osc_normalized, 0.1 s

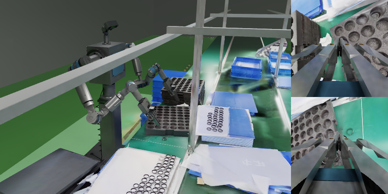R 463 -159 101, 50 23 -84, -3 -96 -28, 1. L 498 305 124, 46 25 -85, -8 -94 -32, 1. Camera 930 -1745 909, -31 89 -34, 94 33 0

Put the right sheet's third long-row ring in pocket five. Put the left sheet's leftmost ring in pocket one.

[-0.048, 0.172, 0.007, 0.047, -0.001, 0.026, 1.00, -0.128, -0.020, -0.020, 0.048, 0.012, -0.009, 1.00]
